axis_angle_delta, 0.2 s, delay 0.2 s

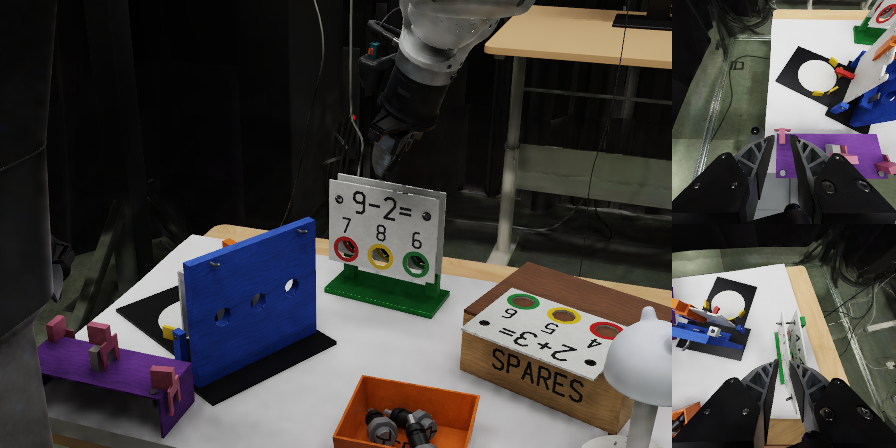R 572 -182 216, 17 35 -92, 96 -25 8, 13. L 264 150 125, 46 0 -89, 1 -100 0, 20. Camera -434 -465 611, 86 30 -42, 33 -94 0

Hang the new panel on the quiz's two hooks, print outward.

right position: -2.3 -2.4 -0.1; rotation: 0.79 0.03 -0.62 17.6; gripper: 1.3
left position: 0.0 0.0 0.0; rotation: -0.57 0.38 0.73 0.1; gripper: 2.0
